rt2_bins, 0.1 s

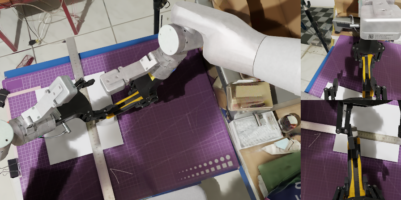R 437 -31 128, -11 44 -89, 97 26 0, 31. L 444 62 184, 36 -79 -49, -93 -37 -7, 70. Camera 164 -1 961, 29 -7 -95, -24 -97 0

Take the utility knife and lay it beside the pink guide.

0 128 128 128 128 128 128 200 120 133 123 131 134 122 0
